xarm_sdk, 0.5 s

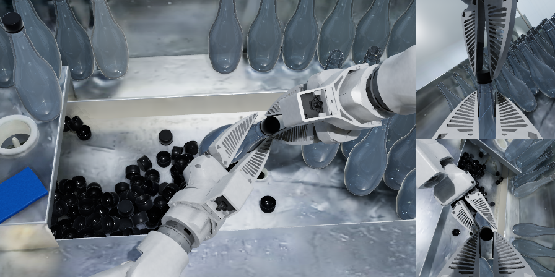R 582 -126 240, 43 42 -80, 84 15 52, 27. L 611 -103 190, 81 -58 -5, -49 -63 -60, 35. Camera 20 17 981, 59 -3 -81, -6 -100 0
right.set_servo_cartesian([582.4, -126.0, 239.9, 146.9, -16.5, 110.7])
right.set_gripper_position(191)
left.set_servo_cartesian([611.1, -103.0, 189.9, -94.7, -53.1, -121.8])
left.set_gripper_position(248)

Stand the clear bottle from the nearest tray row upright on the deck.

right.set_servo_cartesian([579.7, -125.5, 235.4, 147.8, -17.6, 108.8])
right.set_gripper_position(143)
left.set_servo_cartesian([609.3, -105.8, 190.6, -94.3, -53.6, -122.8])
left.set_gripper_position(0)
